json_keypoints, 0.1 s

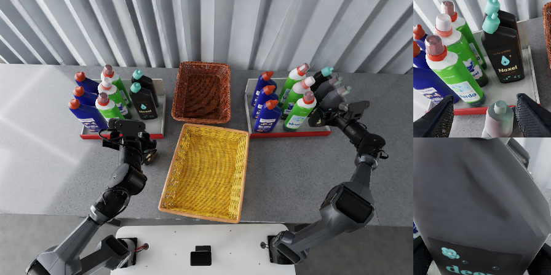R 483 -500 164, 90 19 -39, 19 -98 -3, 75. L 337 218 285, 85 26 -47, 9 -93 -35, 56. Camera -4 -8 926, 44 -1 -90, -2 -100 1
{"right": {"points": [374.8, -522.6, 211.4, 473.6, -453.0, 166.0, 492.1, -546.2, 162.9]}, "left": {"points": [235.5, 187.4, 341.1, 340.4, 182.4, 271.5, 333.6, 253.8, 298.2]}}

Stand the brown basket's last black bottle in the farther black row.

{"right": {"points": [376.6, -522.5, 205.8, 479.2, -472.8, 159.7, 489.9, -526.1, 158.0]}, "left": {"points": [235.6, 187.2, 341.0, 340.5, 182.8, 271.7, 333.6, 253.3, 298.0]}}
